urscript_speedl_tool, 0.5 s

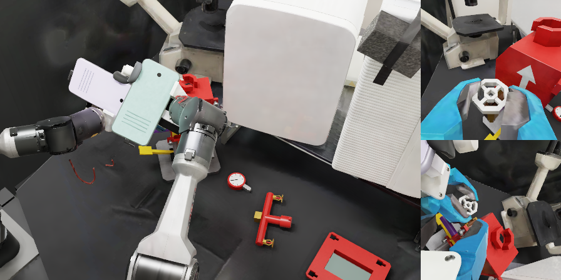R -109 807 752, -35 57 74, 44 -60 67, 58. L -150 892 839, 51 44 74, 82 0 -57, 36. Camera 1119, 0 78 63, 100 0 0

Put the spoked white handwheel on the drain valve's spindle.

speedl(in_tool([0.000, 0.000, 0.000, 0.00, 0.00, 0.00]), a=5) # right
rq_move(146) # right
speedl(in_tool([-0.014, 0.000, 0.007, 0.00, 0.00, 0.00]), a=5) # left
rq_move(255) # left
